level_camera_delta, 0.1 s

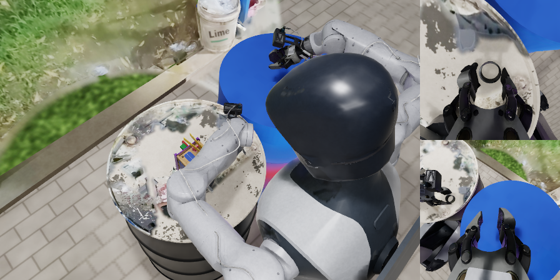R 235 992 939, -76 64 12, 16 0 99, 33. L 98 1176 726, 3 87 50, 100 1 -7, 47. Camera 1192, 0 86 52, 100 0 0

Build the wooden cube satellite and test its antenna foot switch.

R500500500500500500501 L500502501500500500456
